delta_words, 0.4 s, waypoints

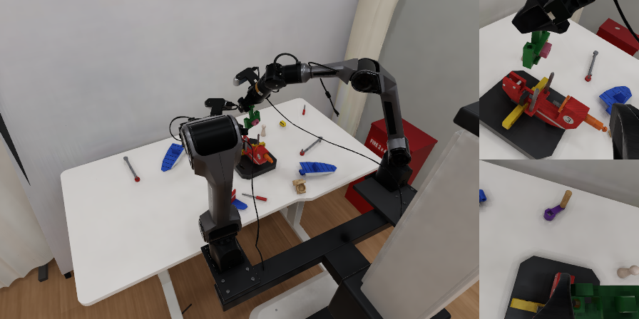R 34 590 943, -33 78 53, 73 -14 66, 74. L -1 559 751, 57 43 70, 82 -27 -50, 0. Camera 840, 0 68 73, 100 0 0

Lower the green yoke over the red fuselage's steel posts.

R right 14 down 6 near 48 tipnear 4 cw 12 tipleft 8 close 12 L right 1 tipaway 0
